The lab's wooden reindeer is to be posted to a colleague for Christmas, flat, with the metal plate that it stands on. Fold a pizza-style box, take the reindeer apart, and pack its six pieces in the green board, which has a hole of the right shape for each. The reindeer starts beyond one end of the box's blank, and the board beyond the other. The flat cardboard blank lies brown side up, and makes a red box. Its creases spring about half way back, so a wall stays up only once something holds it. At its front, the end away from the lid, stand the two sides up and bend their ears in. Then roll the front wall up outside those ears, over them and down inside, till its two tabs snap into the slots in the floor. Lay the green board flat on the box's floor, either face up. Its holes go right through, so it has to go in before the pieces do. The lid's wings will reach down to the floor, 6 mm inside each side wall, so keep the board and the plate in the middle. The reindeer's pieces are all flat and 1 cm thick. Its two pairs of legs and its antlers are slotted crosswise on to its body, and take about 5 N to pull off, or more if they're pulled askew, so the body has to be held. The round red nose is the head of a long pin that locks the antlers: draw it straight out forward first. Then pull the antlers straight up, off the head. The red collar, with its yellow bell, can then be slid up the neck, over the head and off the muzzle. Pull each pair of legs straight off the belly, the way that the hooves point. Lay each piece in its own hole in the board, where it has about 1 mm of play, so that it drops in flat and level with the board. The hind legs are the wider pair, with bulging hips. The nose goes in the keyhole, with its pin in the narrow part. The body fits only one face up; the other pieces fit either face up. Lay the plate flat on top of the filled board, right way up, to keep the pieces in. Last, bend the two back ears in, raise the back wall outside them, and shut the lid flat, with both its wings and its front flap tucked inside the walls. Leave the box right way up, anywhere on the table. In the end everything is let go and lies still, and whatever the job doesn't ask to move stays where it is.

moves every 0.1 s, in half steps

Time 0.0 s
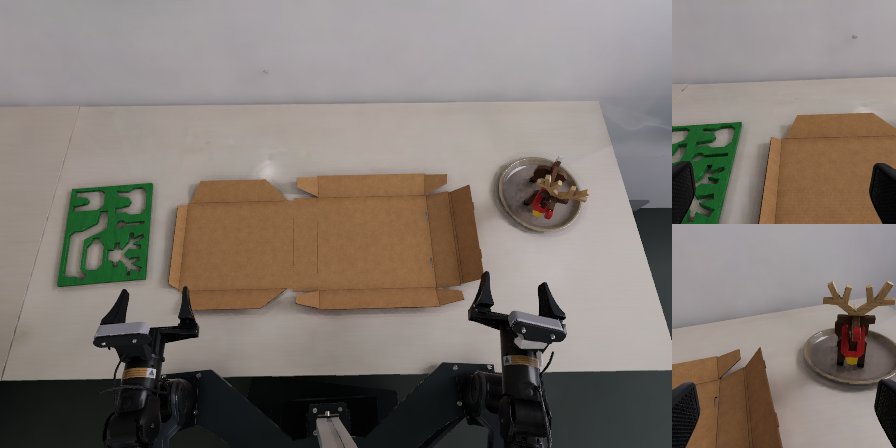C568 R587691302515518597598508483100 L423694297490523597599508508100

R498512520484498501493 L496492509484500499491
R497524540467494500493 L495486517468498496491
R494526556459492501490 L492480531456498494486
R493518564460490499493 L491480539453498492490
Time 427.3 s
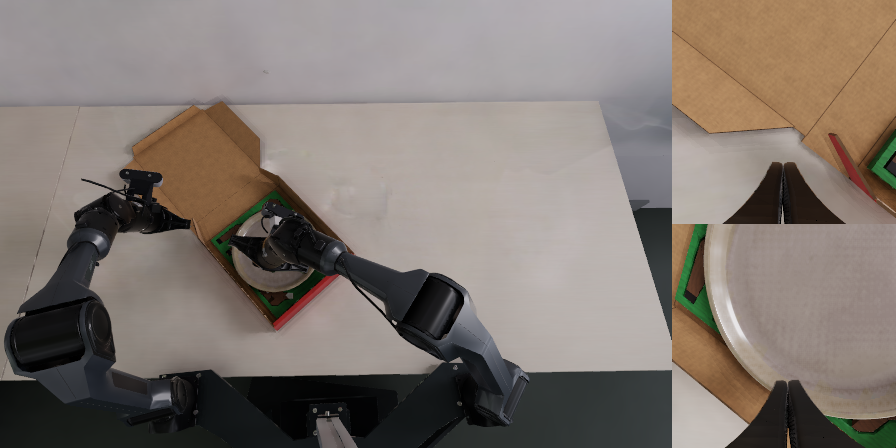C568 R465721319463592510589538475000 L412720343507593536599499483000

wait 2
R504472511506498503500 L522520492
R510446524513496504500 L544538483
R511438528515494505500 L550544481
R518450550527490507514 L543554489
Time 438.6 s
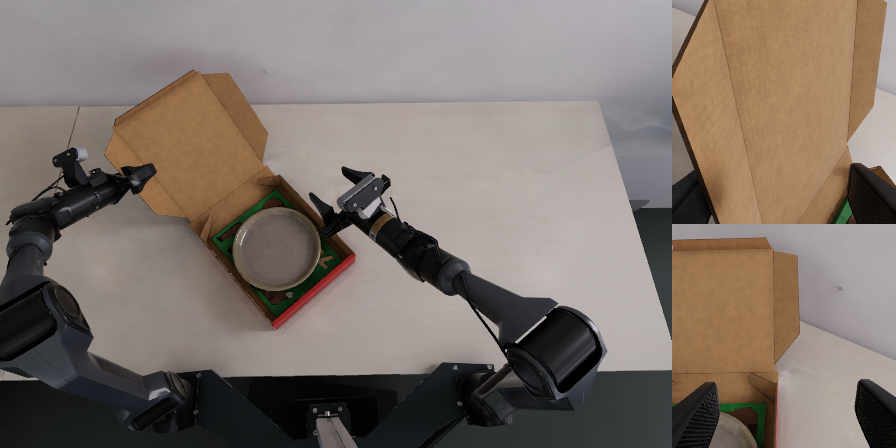C568 R501685348434526571574502568077 L404698360541555573586449490072

L562456440522536538500
L564460436520536538500
L567466431518536538492
L570470427518536536492
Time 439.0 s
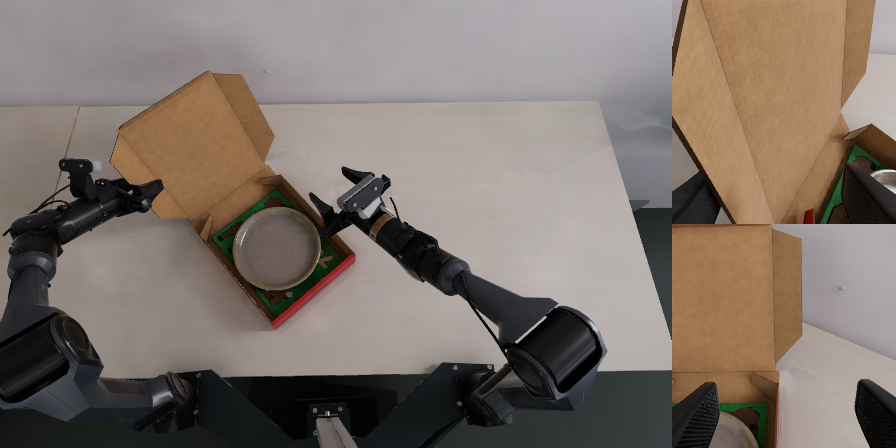C568 R501685348434526571574502568077 L411692351541556572591471471065

L556480447512528524495
L557484445512528523500
L562486438512530524500
L554490449509526520500
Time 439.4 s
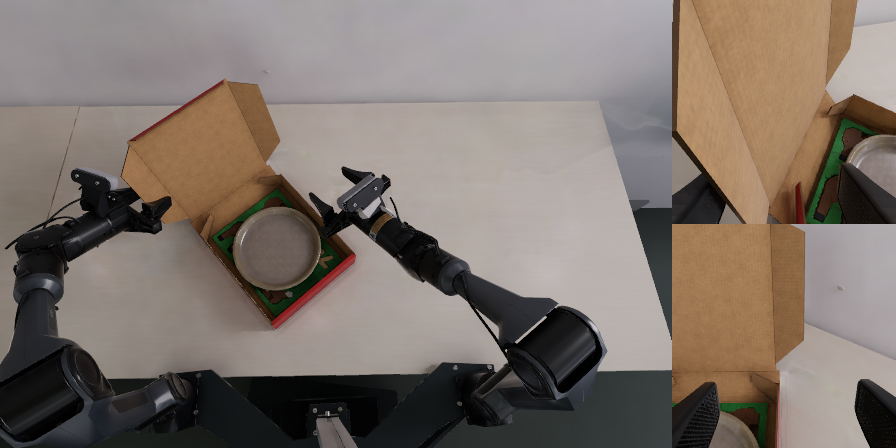C568 R501685348434526571574502568077 L418690342541558571590487459062

L559496445509526520500
L564502438509528520500
L556504447507524516500
L554508447507524518500
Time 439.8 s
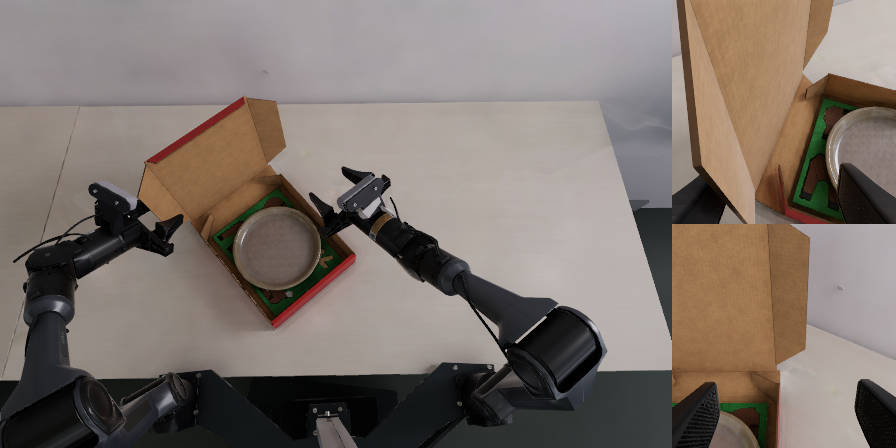C568 R501685348434526571574502568077 L425690334542559569586499449062

L557512441507524518500
L560518440507524519500
L553522444505522517500
L545524453503520515500
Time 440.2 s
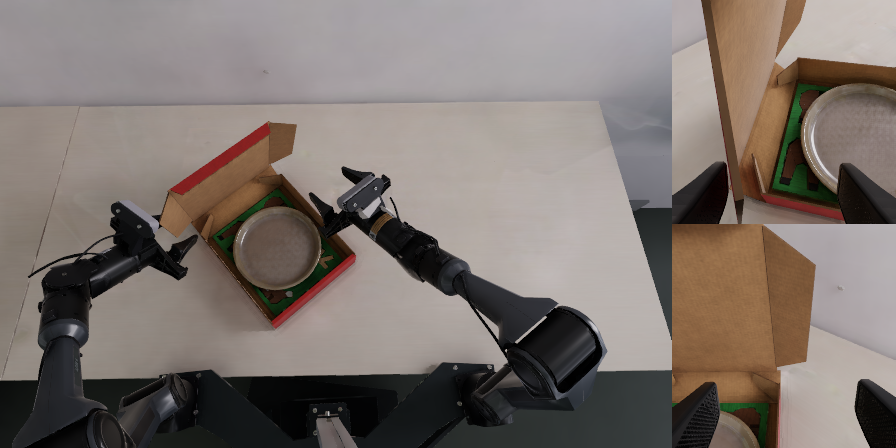C568 R501685348434526571574502568077 L432692326544561567579509440062

L538522460504516513500
L533520465502514511500
L523514476501510506500
L520512479501510506500
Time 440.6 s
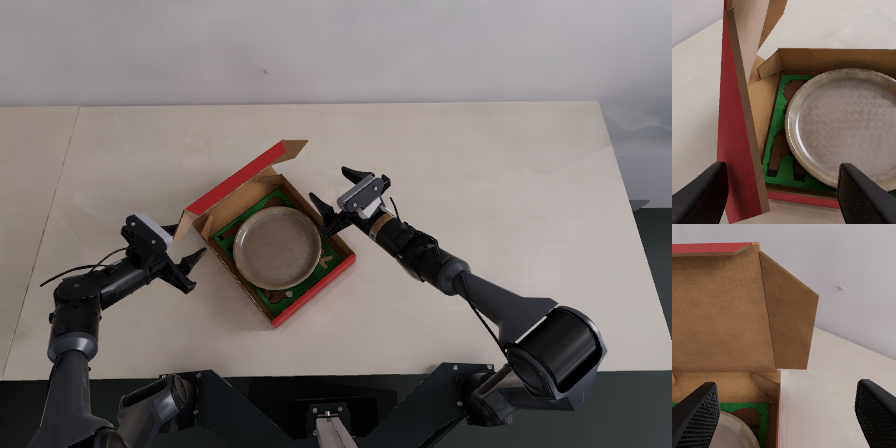C568 R501685348434526571574502568077 L436694322544562565575514436062

L518510479501508504500
L520512479501508504500
L520512479501508504500
L520512481501508504500
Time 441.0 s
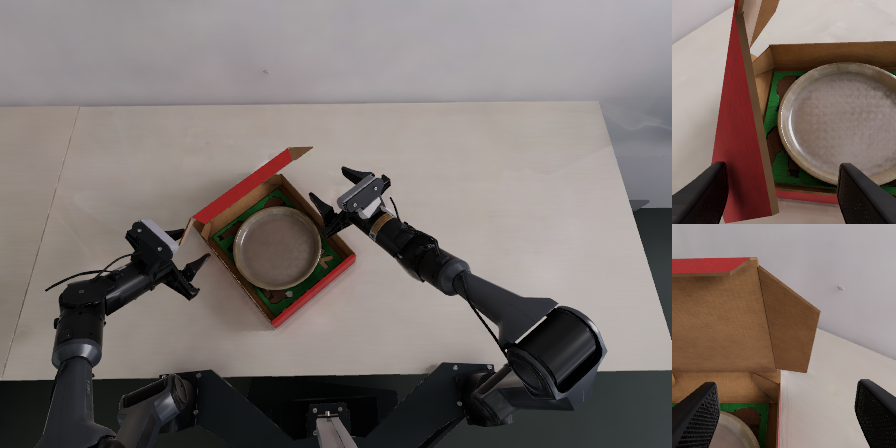C568 R501685348434526571574502568077 L438696320544562565573517434062

L520510481501508504500
L515508482499508504500
L512506488500506502500
L510504490
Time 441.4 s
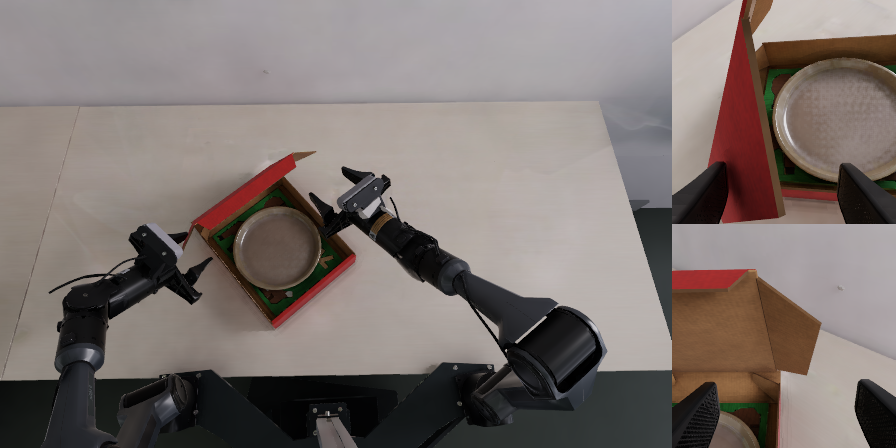C568 R501685348434526571574502568077 L439696318544563564572518433062

L510504492
L510504492
L510504492
L510504492
L510504492
L507504493
